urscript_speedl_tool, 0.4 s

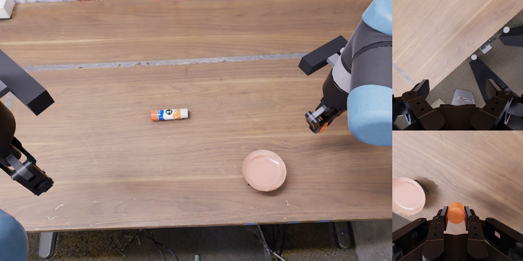R 257 586 316, 0 100 0, 84 0 55, 25. L -251 442 167, -2 100 1, 76 2 -65, 85. Camera 752, 0 89 45, 100 1 0

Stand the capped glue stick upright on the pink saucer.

speedl(in_tool([0.001, 0.000, 0.000, 0.00, 0.00, 0.00]), a=5) # right
rq_move(254) # right
speedl(in_tool([0.267, -0.065, 0.107, 0.12, -0.26, 0.58]), a=5) # left
rq_move(0) # left
